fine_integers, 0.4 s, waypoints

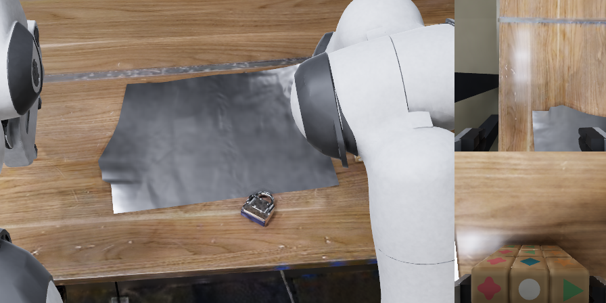R 527 -327 33, 0 0 -100, 0 -100 0, 77. L 420 252 294, 1 0 -100, 100 0 1, 77. Camera -182 14 1080, 56 -5 -83, -9 -100 0
52707,-32727,3270,-31374,28,68,7686,41965,25156,29388,22130,22202,14,7677

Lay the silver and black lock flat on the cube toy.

52334,-31350,11569,-31408,777,22,7800,41999,25153,29430,22130,22202,12,7726
